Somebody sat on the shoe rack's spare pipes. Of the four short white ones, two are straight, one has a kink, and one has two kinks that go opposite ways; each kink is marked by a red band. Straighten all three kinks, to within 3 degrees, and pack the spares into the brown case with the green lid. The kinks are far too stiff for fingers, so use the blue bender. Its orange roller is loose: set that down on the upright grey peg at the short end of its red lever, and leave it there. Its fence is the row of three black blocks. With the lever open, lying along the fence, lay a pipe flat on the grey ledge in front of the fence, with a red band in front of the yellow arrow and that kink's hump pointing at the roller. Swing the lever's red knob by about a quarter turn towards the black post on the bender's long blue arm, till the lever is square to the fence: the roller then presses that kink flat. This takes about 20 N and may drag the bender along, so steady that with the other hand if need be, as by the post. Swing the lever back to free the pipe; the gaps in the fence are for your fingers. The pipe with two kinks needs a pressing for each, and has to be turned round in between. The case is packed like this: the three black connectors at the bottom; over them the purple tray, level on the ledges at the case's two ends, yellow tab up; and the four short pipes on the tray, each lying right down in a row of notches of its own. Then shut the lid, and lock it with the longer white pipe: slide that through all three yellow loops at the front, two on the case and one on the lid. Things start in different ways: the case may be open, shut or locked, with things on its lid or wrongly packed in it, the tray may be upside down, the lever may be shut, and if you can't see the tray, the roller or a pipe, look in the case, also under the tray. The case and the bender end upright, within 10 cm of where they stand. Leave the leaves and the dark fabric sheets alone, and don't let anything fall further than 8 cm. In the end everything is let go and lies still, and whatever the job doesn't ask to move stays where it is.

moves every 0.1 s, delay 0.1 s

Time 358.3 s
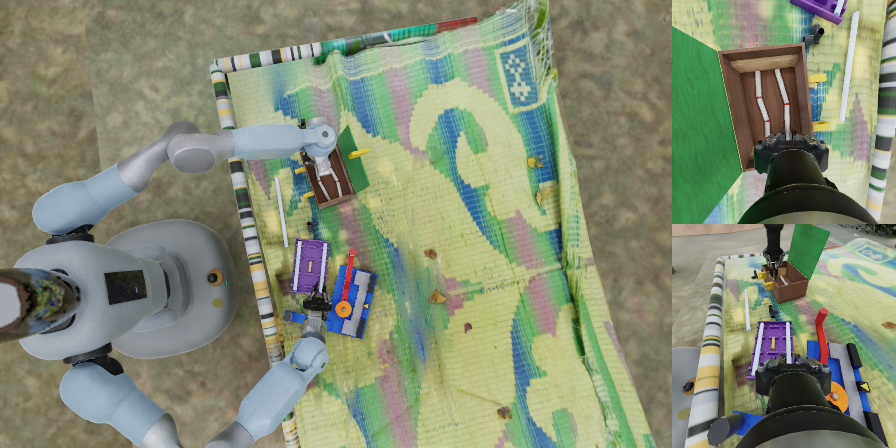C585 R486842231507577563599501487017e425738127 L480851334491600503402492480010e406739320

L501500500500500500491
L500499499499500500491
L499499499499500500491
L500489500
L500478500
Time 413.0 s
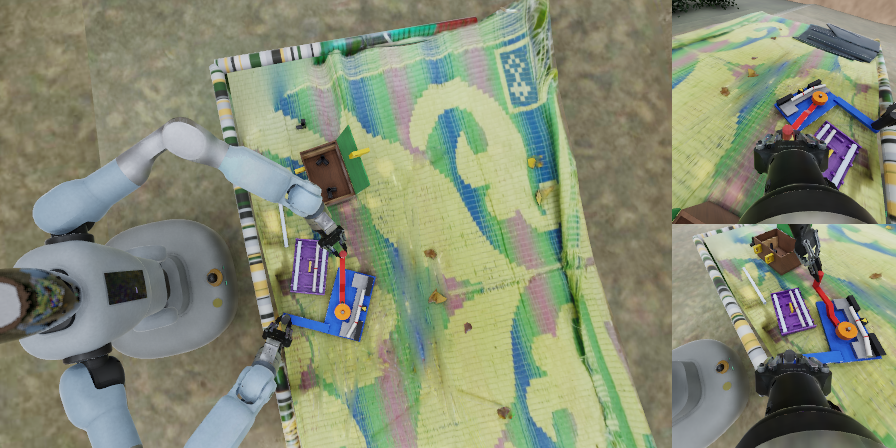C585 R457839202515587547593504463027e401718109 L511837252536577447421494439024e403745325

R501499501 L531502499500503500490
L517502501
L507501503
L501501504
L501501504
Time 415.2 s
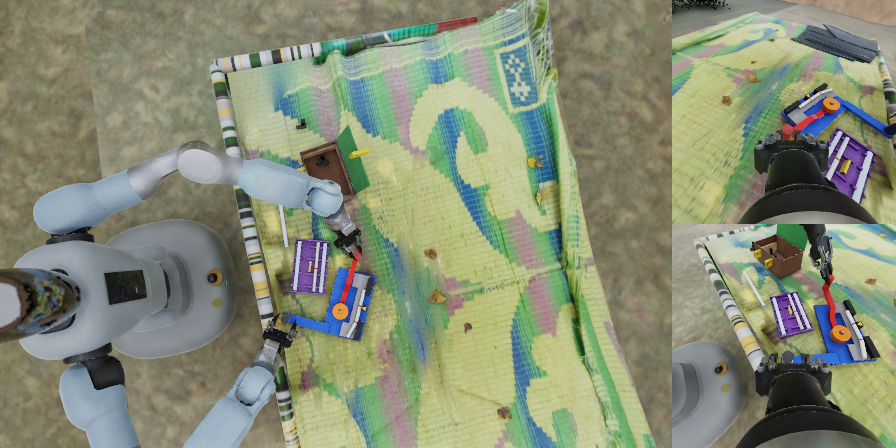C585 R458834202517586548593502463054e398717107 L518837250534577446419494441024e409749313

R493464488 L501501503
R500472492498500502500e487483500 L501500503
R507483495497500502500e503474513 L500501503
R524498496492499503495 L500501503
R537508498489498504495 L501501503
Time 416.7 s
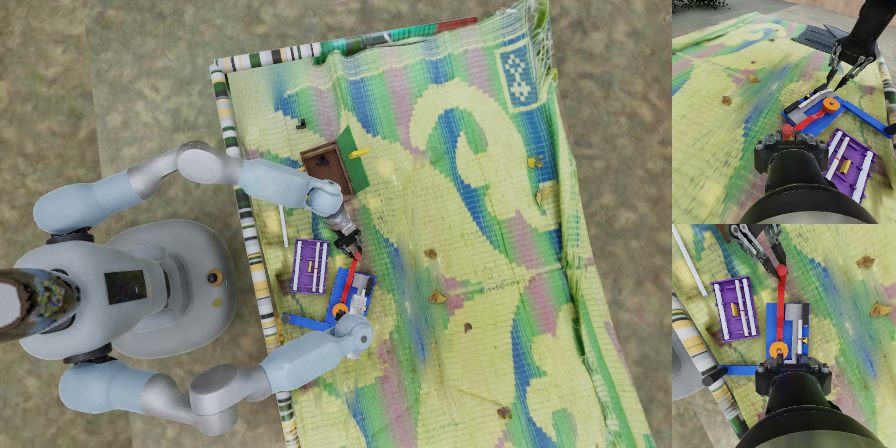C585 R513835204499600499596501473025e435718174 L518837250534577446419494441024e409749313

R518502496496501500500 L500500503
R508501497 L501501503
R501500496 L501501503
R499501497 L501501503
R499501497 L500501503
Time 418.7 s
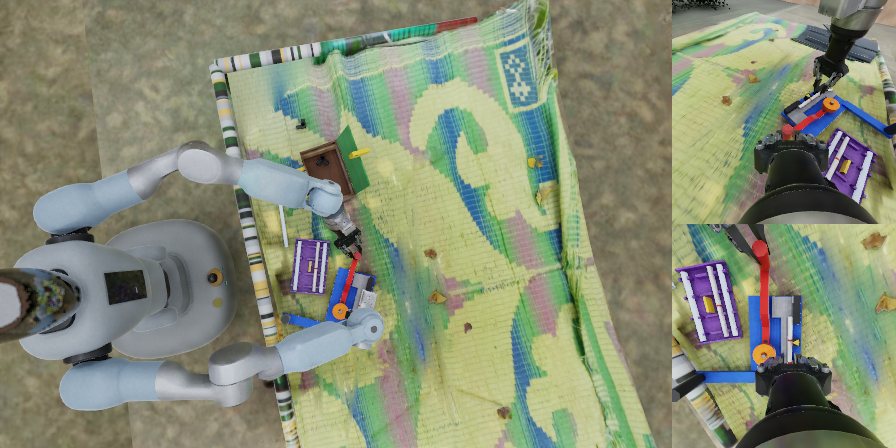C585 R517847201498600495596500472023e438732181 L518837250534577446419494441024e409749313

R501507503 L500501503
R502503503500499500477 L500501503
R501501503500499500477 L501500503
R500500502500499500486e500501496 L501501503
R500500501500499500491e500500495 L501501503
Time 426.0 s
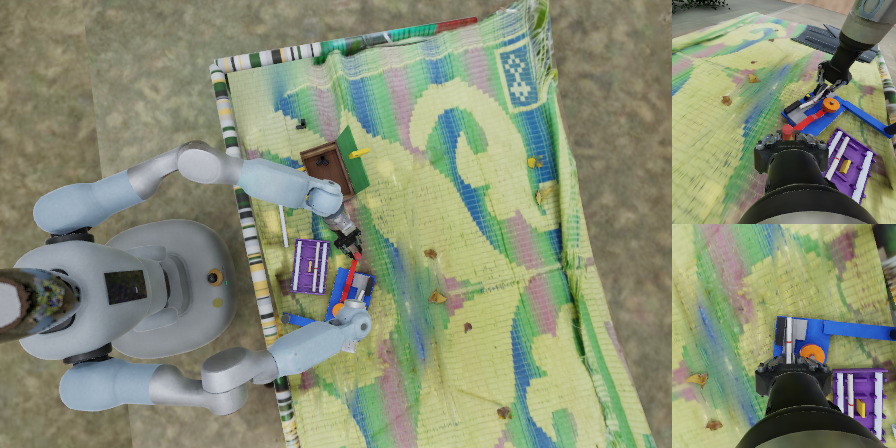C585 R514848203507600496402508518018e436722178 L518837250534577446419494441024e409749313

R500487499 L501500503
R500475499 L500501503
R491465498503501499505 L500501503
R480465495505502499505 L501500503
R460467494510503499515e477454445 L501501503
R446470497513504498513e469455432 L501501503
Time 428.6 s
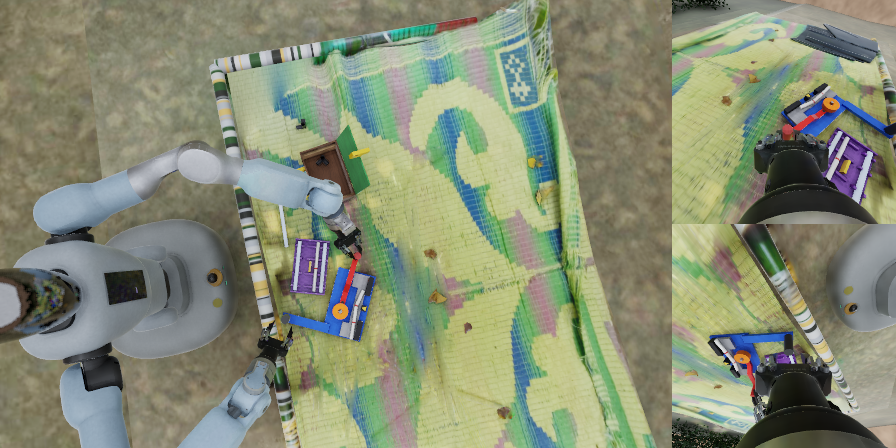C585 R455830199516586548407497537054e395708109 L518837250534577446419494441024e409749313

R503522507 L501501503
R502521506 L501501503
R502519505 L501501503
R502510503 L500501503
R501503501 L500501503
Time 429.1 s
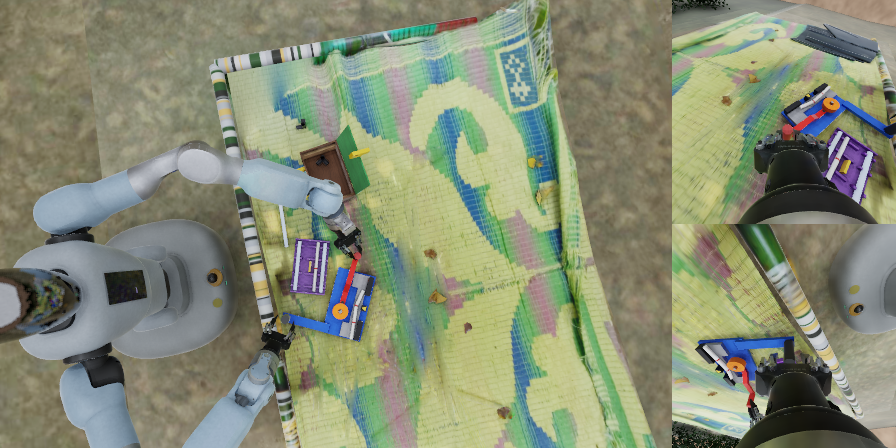C585 R456839201516586548407497537054e402711113 L518837250534577446419494441024e409749313

R502499501500500500460 L501500503
R501499501500500500460 L501501503
R501499501500500500469 L501501503
R501500501500500500488 L501501503
R501500501500500500488 L500501503
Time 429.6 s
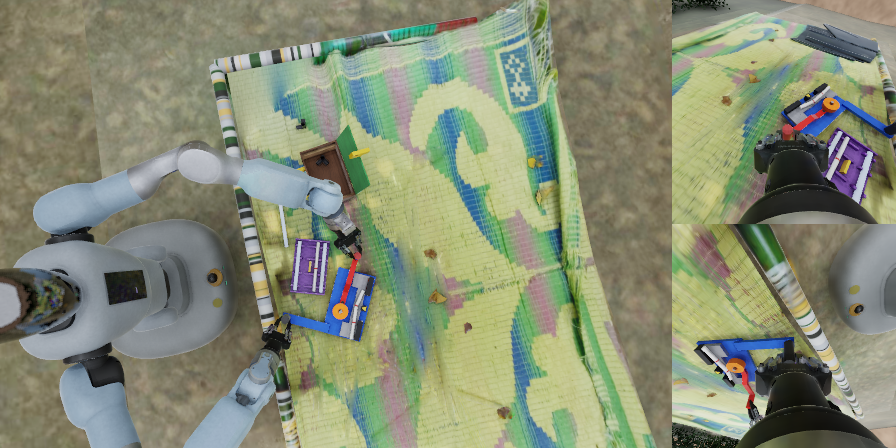C585 R456839201516587548407496537027e403711113 L518837250534577446419494441024e408748316

R501499501500500500488 L500500503
L500501503
L501501503
L501501503
L501501503
L501501503
L501501503
L500501503
L500500503
L489500504501498499490
L477500504501496499490
L465500503501495500490
L460499502501494501490
L462499499500496501490
L468500497500497501490
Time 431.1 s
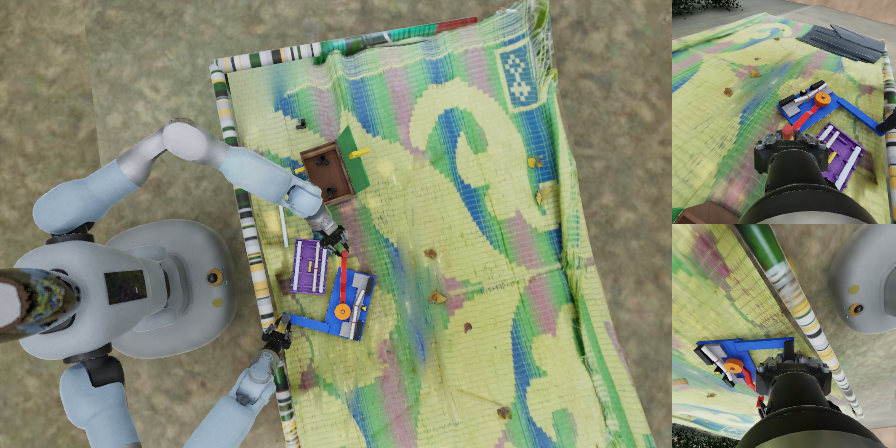C585 R456839201516587548407496537027e403711113 L504836252540577450425495434024e400745329

L474500496500497501490
L477500495500497501490
L478500494500497500490
L478500493500497500490
L478500492500498501490e494492506
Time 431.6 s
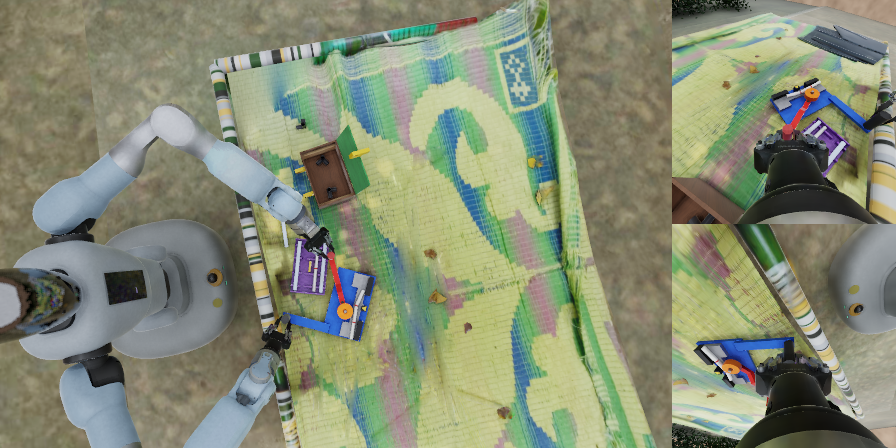C585 R456839201516587548407496537027e403711113 L494836251544576452430496429024e394743336

L479500491500498501490e496490504
L479500491501498501490
L479500489500498501490
L479500488500498501490
L480500488500498501490
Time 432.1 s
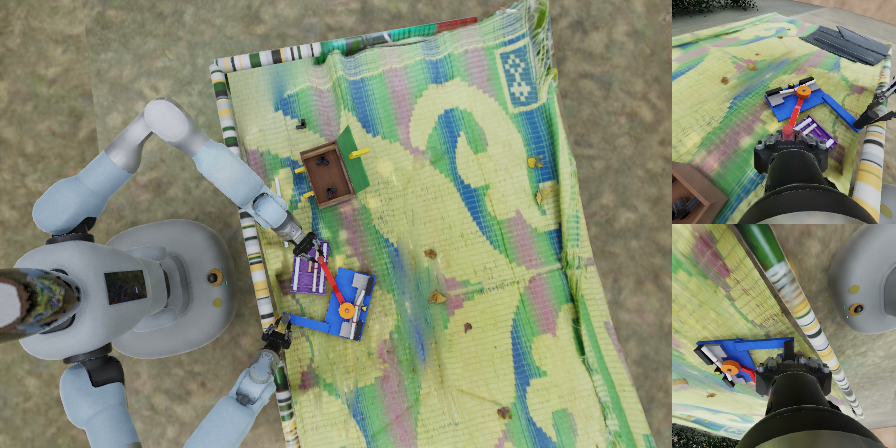C585 R456839201516587548407496537027e403711113 L486835247546577455434496425024e392741339

L480500487500498501490
L478500482500498501490e501494499
R503499501 L476499477499499501490e503493496
R503499501 L473499472499501502490
R504498502 L469498464498501502490
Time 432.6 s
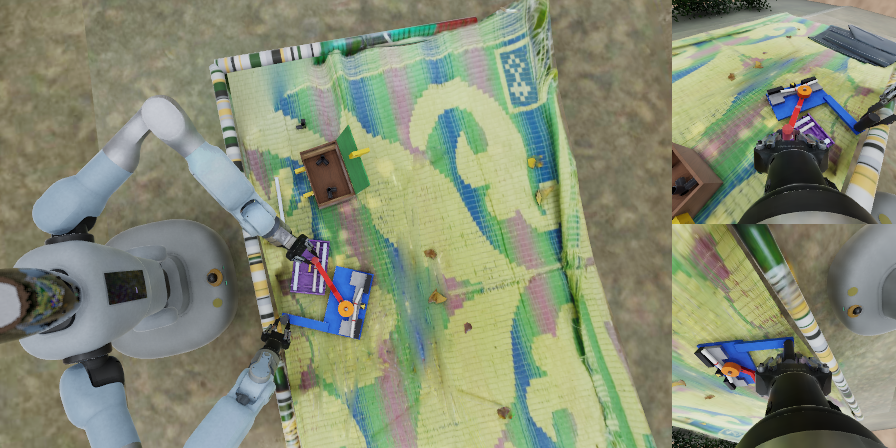C585 R455840201515587547407496537027e403711113 L482836247551577462442499419024e391740339

R504498502 L465497456497501502490
R504497502 L463497449496501502490
R504497502 L464497445496501502490
R503497504 L467496444496501502490
R500497505 L472496448497500502490
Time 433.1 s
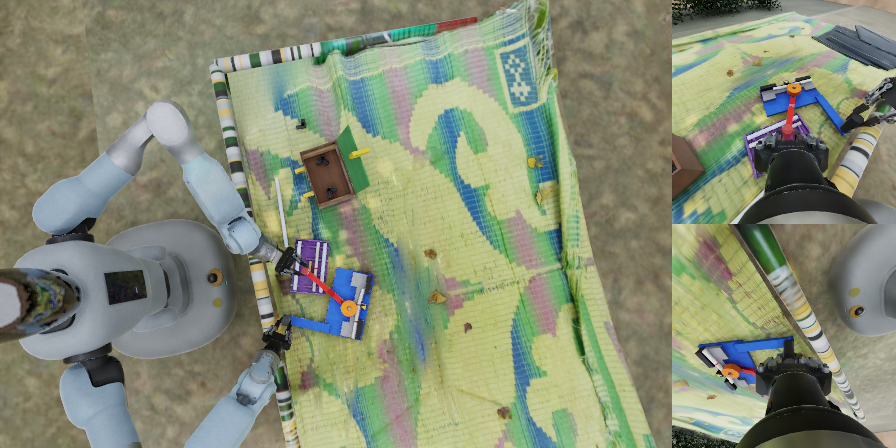C585 R456840200516587546407497537027e403711113 L472835235554577466448498414024e395742336

R499498505 L479497456497500501490
R498498505 L484497462498500501490e514514483
R498498505 L491497477e508511490
R498498505 L493497484
R498498505 L499498503498503500490
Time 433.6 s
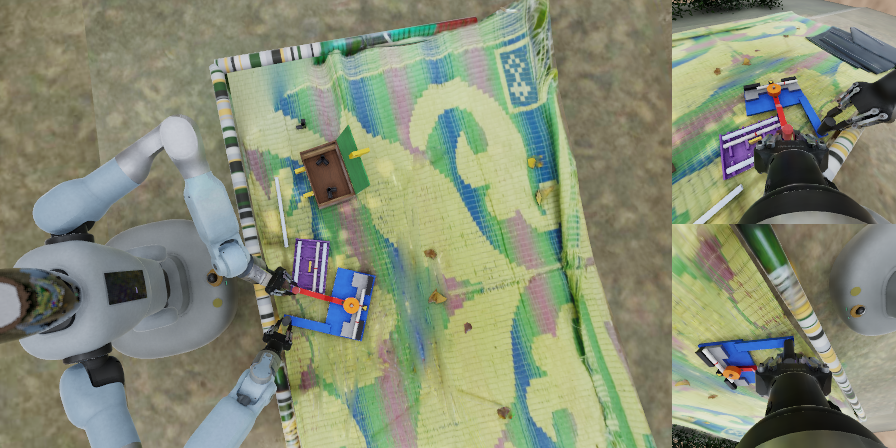C585 R457839200516587546407497538027e403711113 L467835223554578467450497413024e399745331

R498498505 L503499514498505500490
R498498504 L511500529499506501490
R498500501 L517501538500507501490
L525502541500507500490
L529503538500506500490
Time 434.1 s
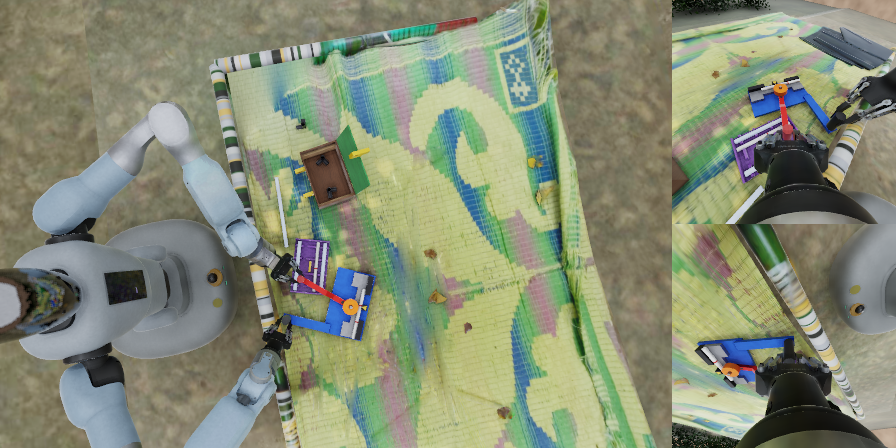C585 R456839201516587547407497537027e403711113 L474835236549577458439496421024e393743337

L534503534500506500490
L538503531500507500490
L541503525500507501490
L542503520500507501490
L544503514500507500490
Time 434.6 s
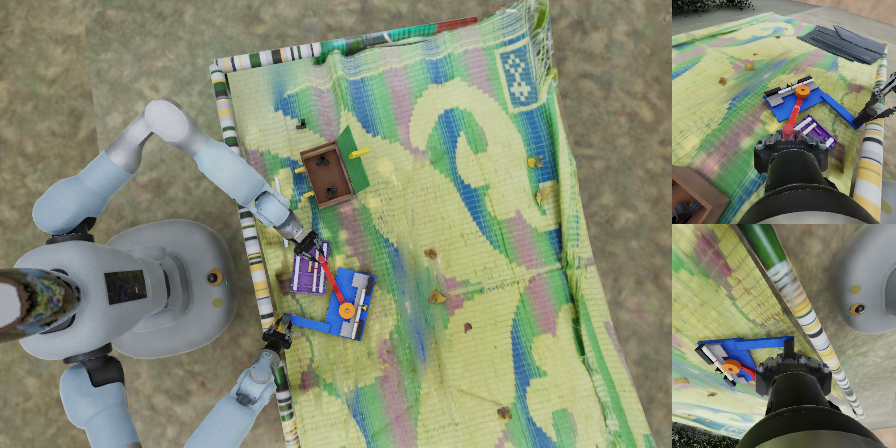C585 R456839201516586548407497537027e403711113 L492836250542577452429495430024e395742335

L546503510500507500490
L547503503500507500490
L547503499500507500490
L538502496500505500490
L529502494500504500490
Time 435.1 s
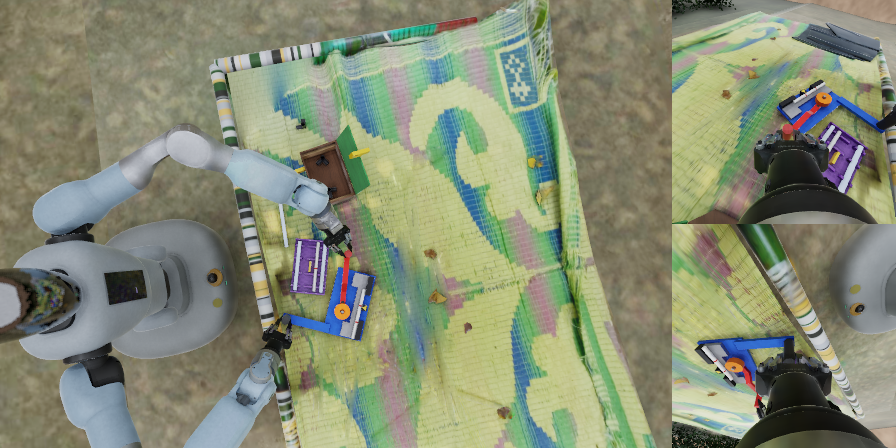C585 R456839201516586548407497537027e403711113 L514837252536577447421495439024e405745321

L515501496
L505501498
hold
hold
hold
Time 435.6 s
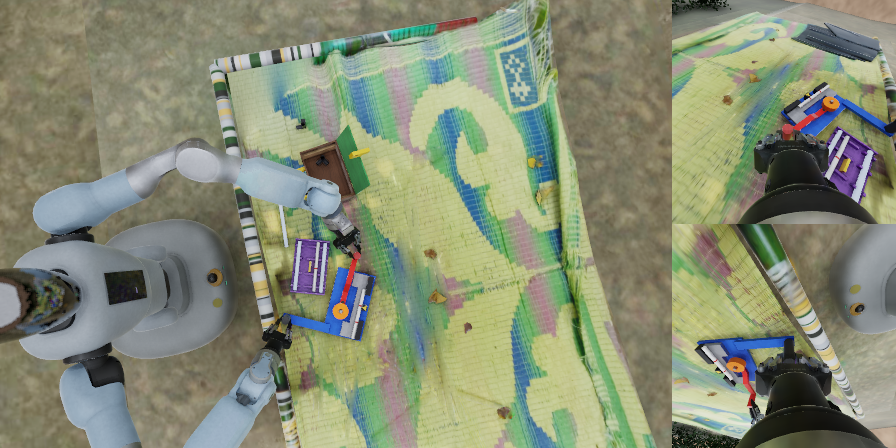C585 R456839201516586548407497537027e403711113 L517837251535577446420495441024e409747314

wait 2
R499501500500500500529 L500501499500500500517
R499501500500500500529 L500501499500500500517
R500501499499500500523 L499500498500500500513
R502500498499500500507 L501496498
R502500498 L501496497
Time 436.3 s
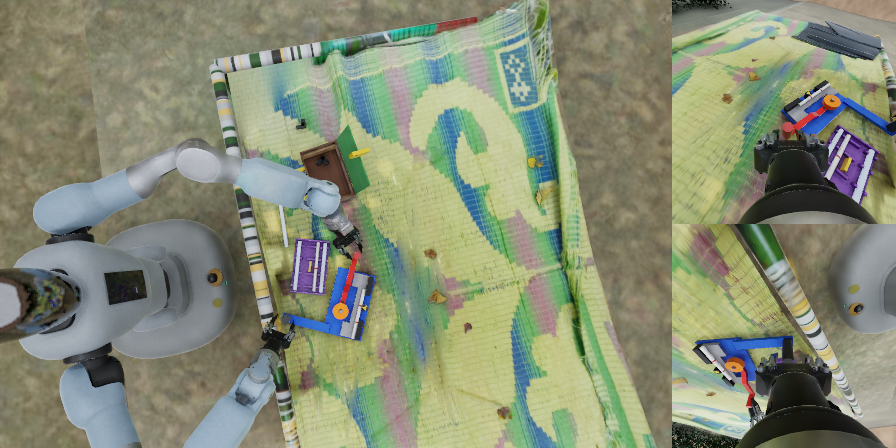C585 R456839202516586548407497537054e402711113 L517839251535577447420495440039e409747315

R503500499 L501495498
R503500498 L501495498
R503500498 L501495498
R503500498 L502495498
R502490495 L500482500
R501479493 L499471501
R499467491 L497465508501502499500
R498461490 L493467513503504498500
R505469492 L487477531509507497500
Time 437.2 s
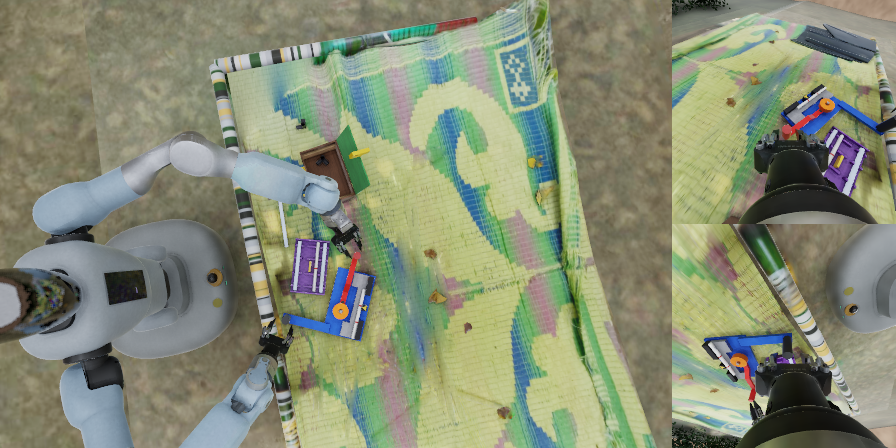C585 R455827198515587547407496537054e397708111 L515828255534578448418497442039e406740319

R512480495499500499500 L481485544513511496500
R528495497497499500494 L477488553515513495500e481478525
R543503502496498500494 L475489556516514495500e478480527
R555509503494498500489 L475489554516515496500
R560512503494498501492 L475491554516516497500
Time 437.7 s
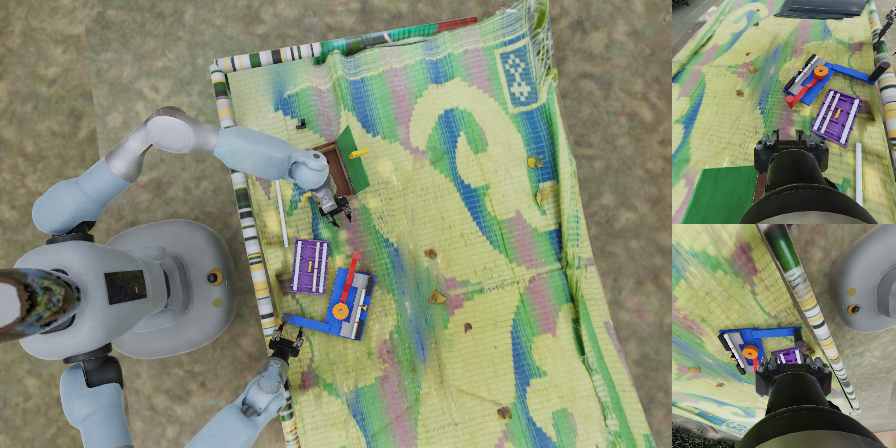C585 R468825198513589543406497534048e403705119 L504824282531588464408518465039e397729330

R564512504494498500489e545510541 L475495557516516498500
R565512503494498500492e542516541 L475498559517515498500e479490519
R564512504494498500488 L475499558516516499500e479494520
R565511505494498499492 L475499554514516500500
R562511504495498499489 L476500556515516500495
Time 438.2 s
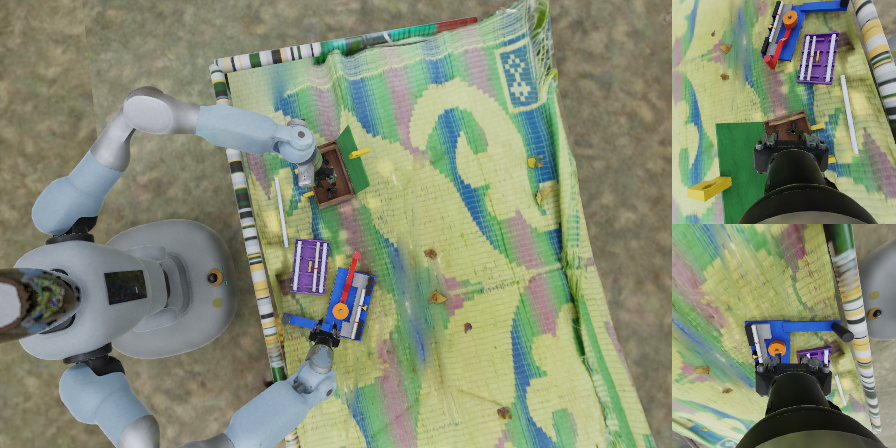C585 R497831201508593535404498529032e423710140 L491824313526595484403526500039e388723338

R559510503495498500493 L475502557516517501495
R547507501496499499493 L474504558515517502500
R536504501497500498500 L475506557515516502500e482503516
R518501499 L475509558515515503500e483507516
R508500501 L476512553513516504500
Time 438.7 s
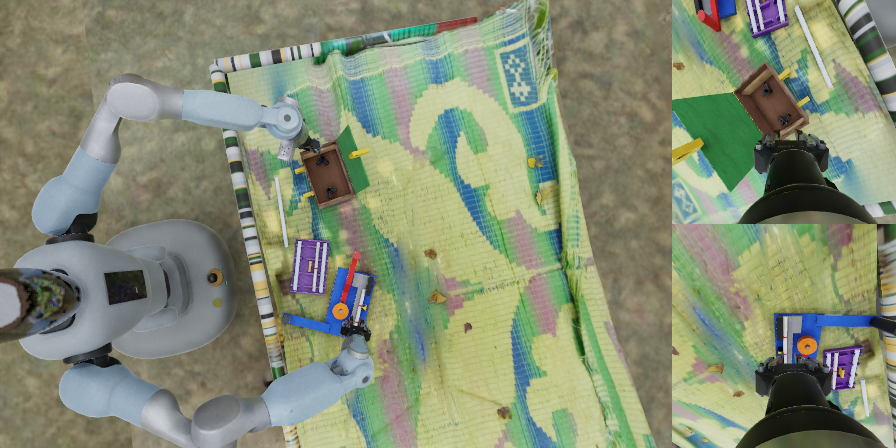C585 R515835202508595529404499527023e433720156 L478828344521598505408518535035e380720344

R502499501 L477514552513516505500
L477513553513515505500
L484508540510511503500e490507509
L488505528506507502500e490507509
L495503509502503501500
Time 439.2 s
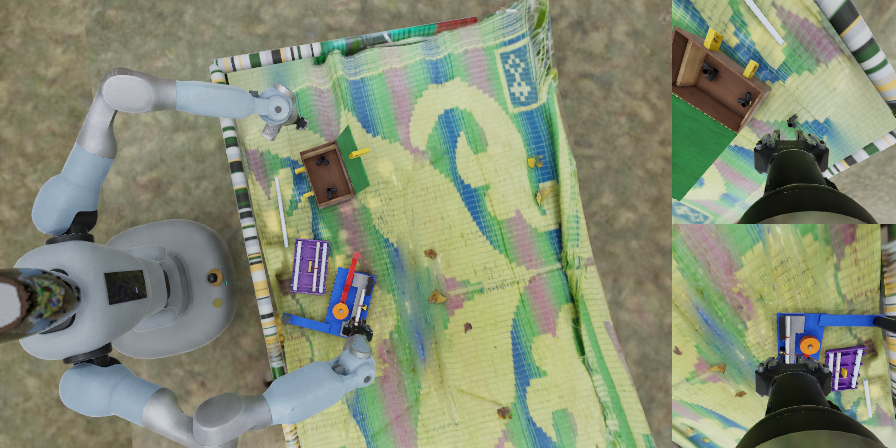C585 R516835202508595529404500527023e434721157 L467834368517596520419502558035e375722348

hold
L502499498
L501499498
L501499498
L501499498
L501499498
L501499498
L501499499
L502499499
L501499499
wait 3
R501508500
R502516500
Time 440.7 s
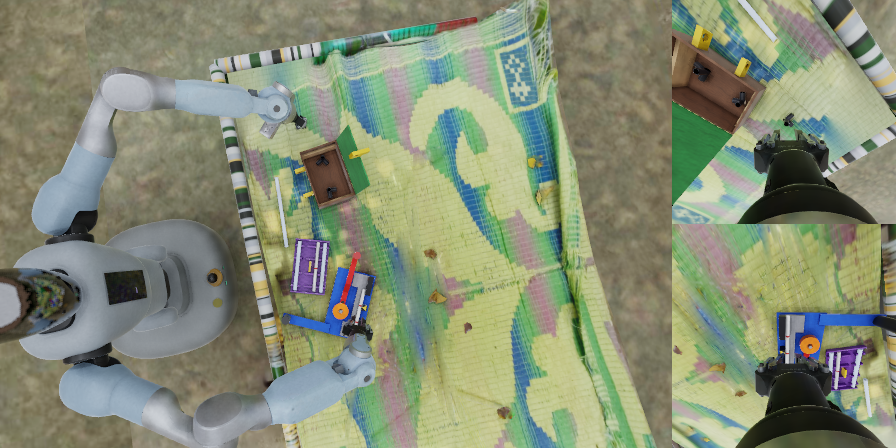C585 R516837202508595529404500527023e434723157 L467834368517596521419502558035e374723349

R502524500
R502526500501499500500
R501522500
R501517499
R501510501
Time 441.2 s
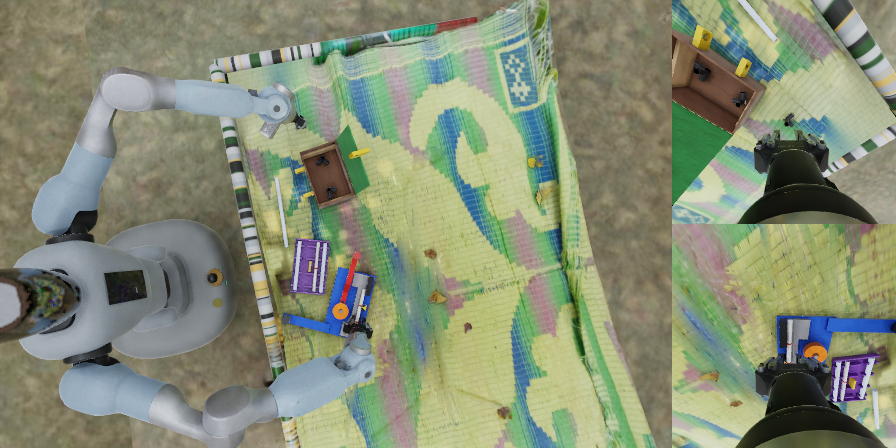C585 R517847202508595530403500526023e436728158 L467834368517596521419502558035e374723349

R500506501
R501502501500500500477
R501500501500500500477
R500500501500500500486
R501499499500500500491
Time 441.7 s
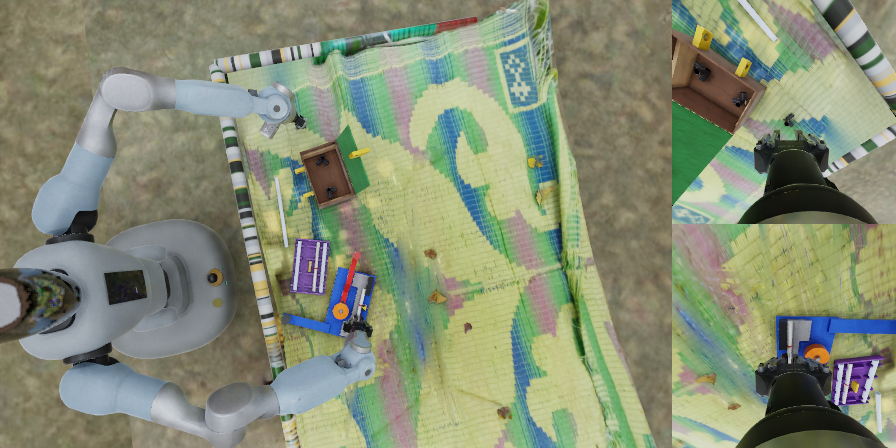C585 R517848202507595530403499526010e436729159 L467834368517596521419502558035e374723349

R501499499500500500491
R501499499500500500491
R501489499
R501479499
R495475504
R488480507
R474484519500498501491
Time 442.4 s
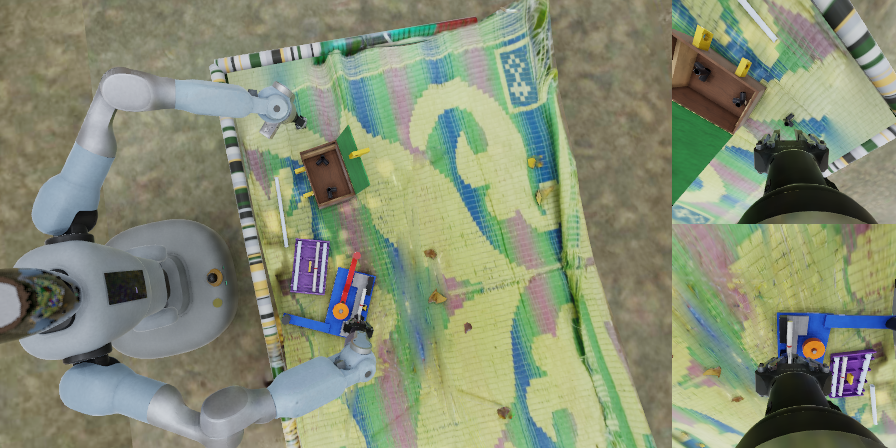C585 R515840204508595529403500526010e435723158 L467834368517596521419502558035e374723349

R465484527501496501491
R455487536501495501491
R452491539501496500491
R448497542501495501491e492486492
R448501540501495502491e495492494
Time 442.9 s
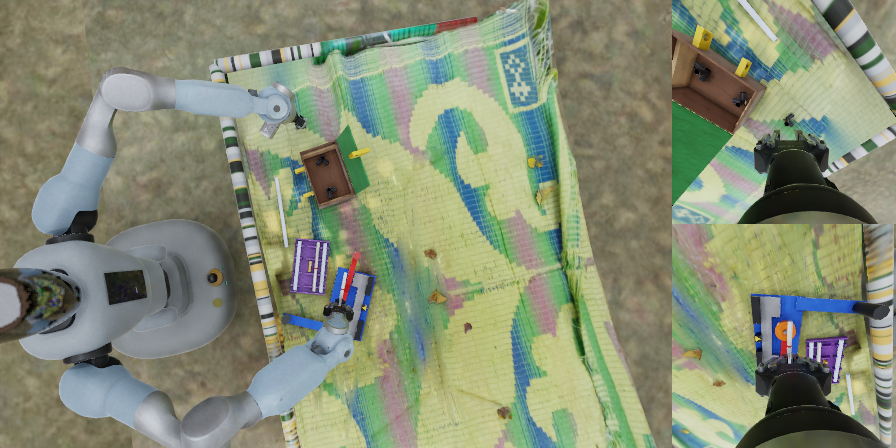C585 R496835221507595530402501520010e431713156 L467834368517596521419502558035e374723349

R449506540502495501491
R450509540502495501491
R451515537501496501491
R456519534500496501491
R465517524500497502491
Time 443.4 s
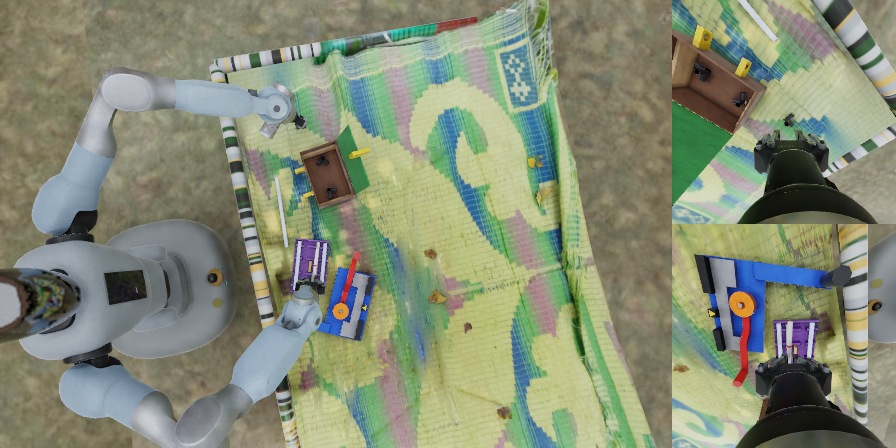C585 R475841239505595532401500514010e430712157 L467834368517596521419502558035e374723349

R475512518501497501491
R489505508
R493502503e500498505
Re499497504
hold
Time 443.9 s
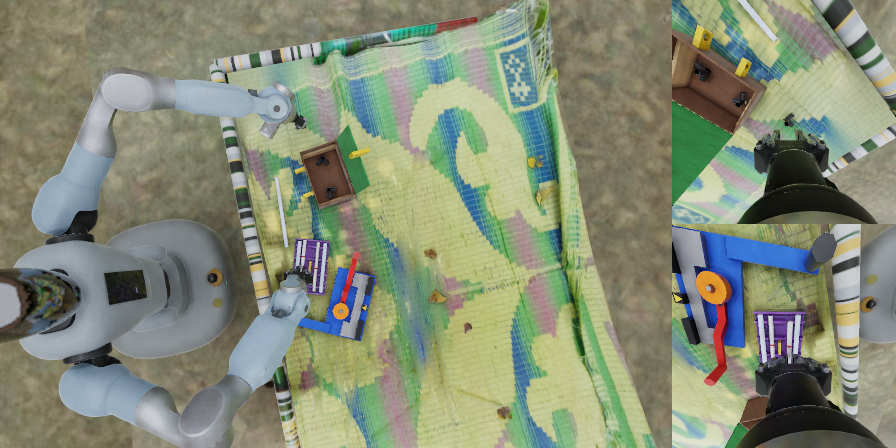C585 R469843244503594533401500511010e432713160 L467834368517596521419502558035e374723349

hold
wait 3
R500509500 L501509501
R501518499502500500491 L501517502500498500500
R501522498 L500526504
R502520496 L501528503500497500500
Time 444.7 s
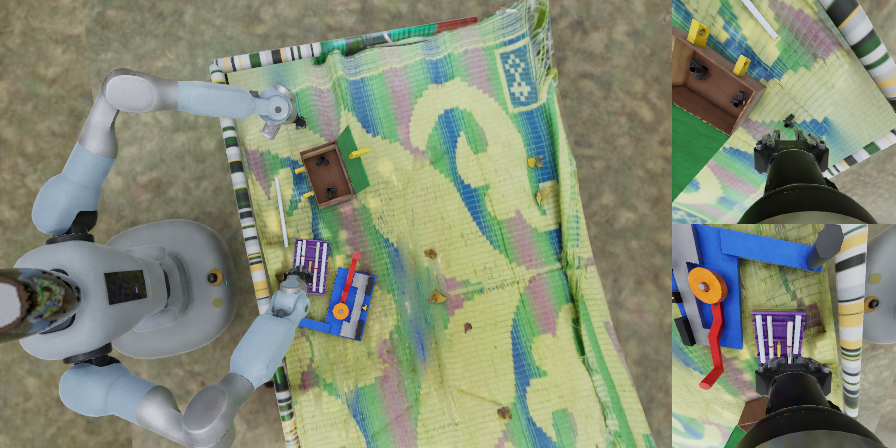C585 R468849244503594535401499511010e433715161 L468840368517596520418503557035e376726349

R502512499 L500524503
R501508499 L500520501
R501503500500500500514 L501513501
R501502500500500500506 L500509501
L501504502501500500471
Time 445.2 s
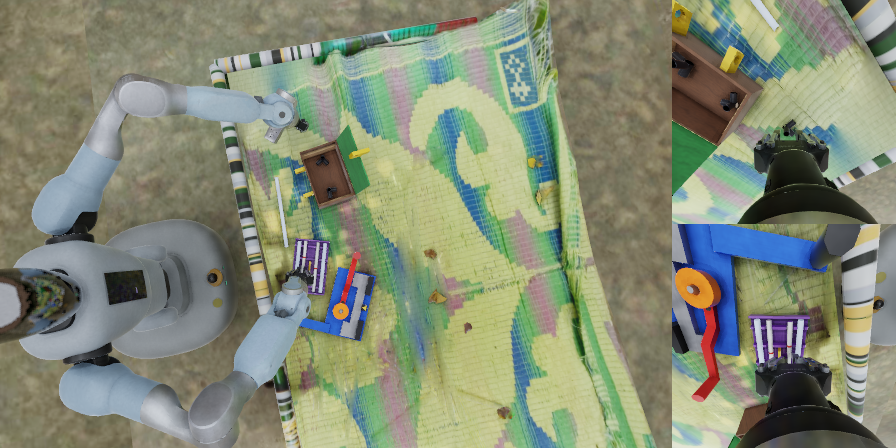C585 R469852244503594535401499511017e434718161 L468848369516596521417502555035e378730348

L501502501501500500471
L501501501500501500480e499504502
L500501501500501500493e498504502
L499501502500500500493
L499501501501500500493
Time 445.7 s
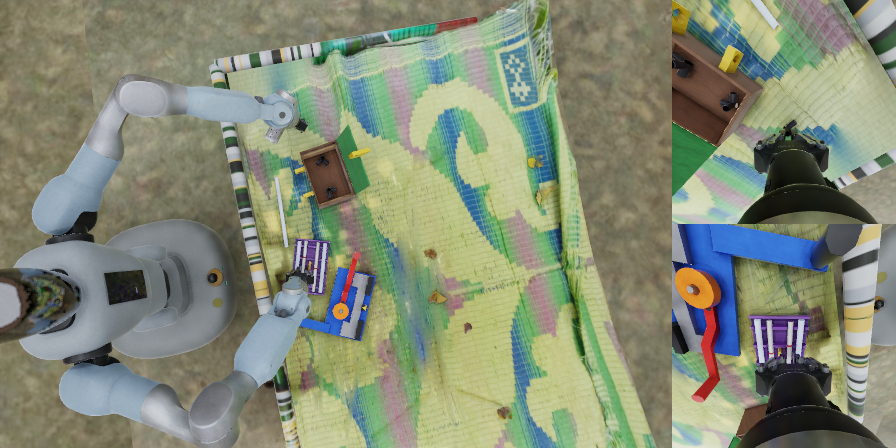C585 R469852244503594535401499511016e433717160 L468848369517596521417503556013e378731349

R500489499
R500477499
R502469491 L500490501
R502467485 L500479501
R504470467 L505468493
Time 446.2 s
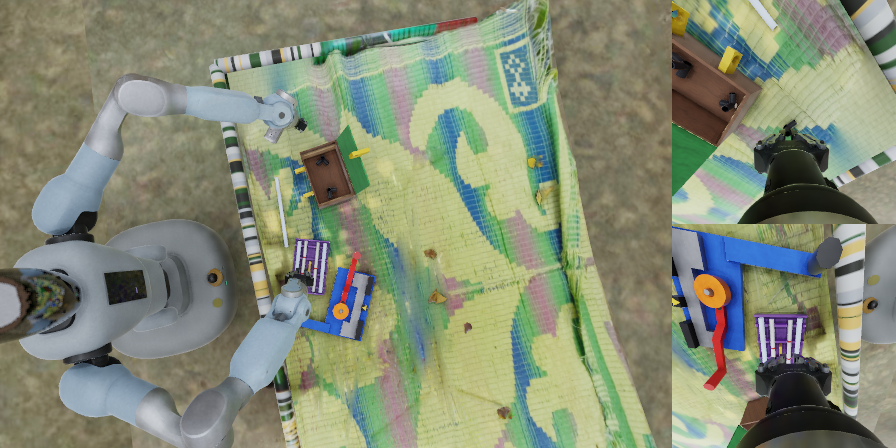C585 R469842241503594535401499511016e430712155 L467845369516596521417502556013e378729348

R505473454 L509465485
R507474446 L516460472
R506473447e475489457 L520455465e505487492
R507472447e474492457 L525458456e511490489
R507472447 L527465452
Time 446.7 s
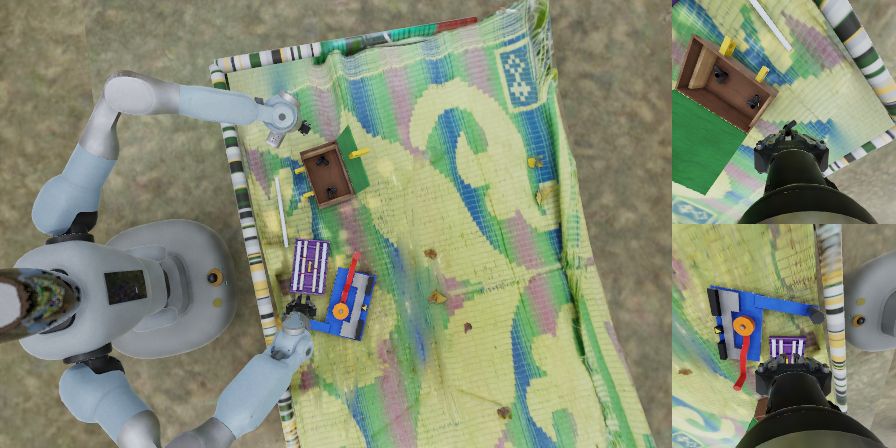C585 R472829215503594534401499510016e419704138 L474825356516596522416502555013e380722345

R507473450 L528476447
R508475451 L529483447
R507481463 L527499448
R506486474 L526512450e530515476
R502492488 L519525460e527521479
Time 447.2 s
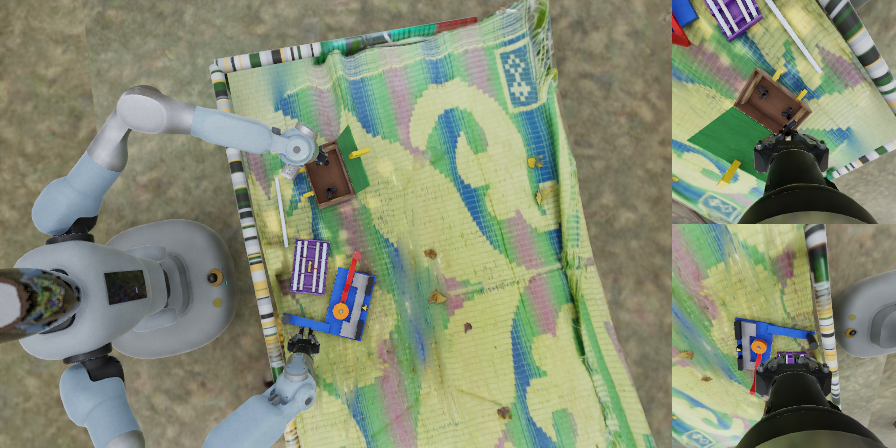C585 R475818194503594534401499510016e409702126 L487820330517596522417502556013e390721335

R502497495 L517530467
L510534482
L505535490
L501536499
L500536501
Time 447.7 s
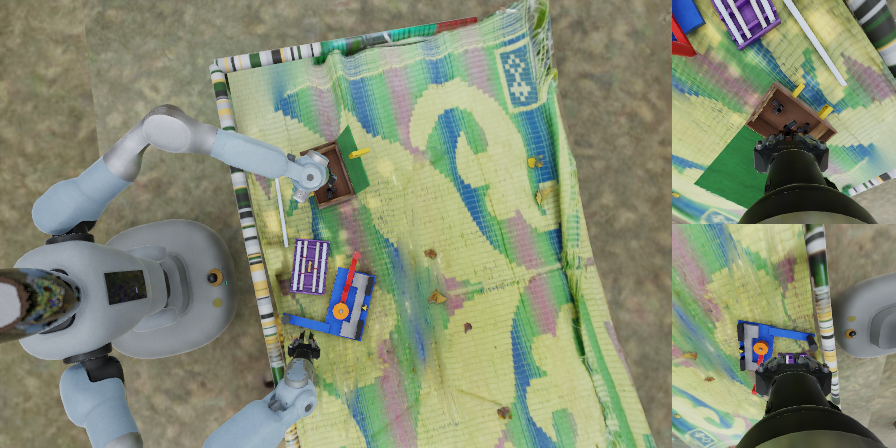C585 R475818193503594535401499511016e408701125 L492837320517596521417503556013e399731328

L500532501
L500528501e504521499
L500518501e502515500
L499511500
L501503501
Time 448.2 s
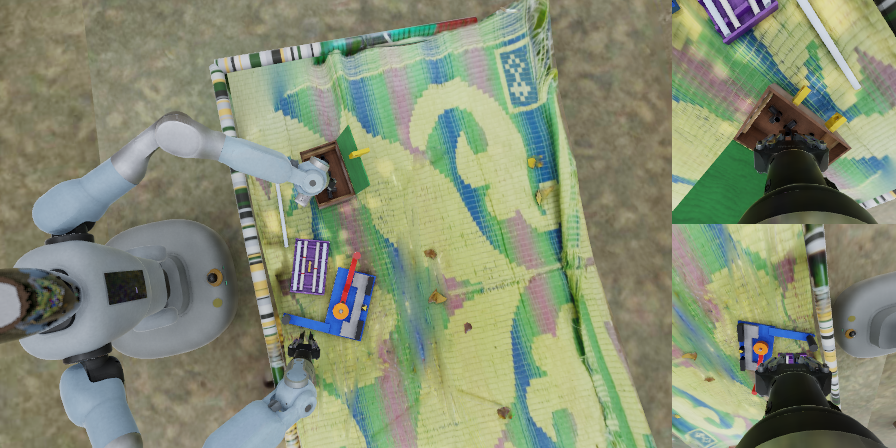C585 R475818193503594535401499511016e408701125 L491847320517596521417502556013e401737328

L501501501
hold
hold
L501501501500499500514
L500501500500499500514
L500501499500500500511
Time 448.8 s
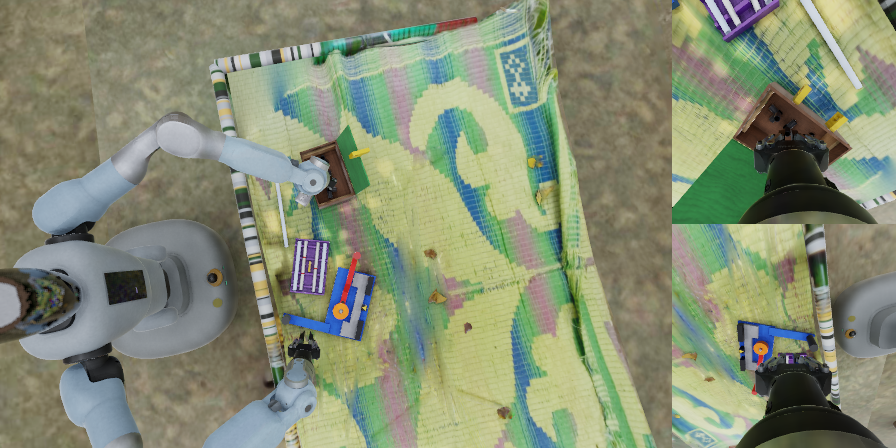C585 R475818193503594535401499511016e407701125 L492847321517596521417502555024e401737327

hold
hold
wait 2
L500489499
L500478499
L501462500
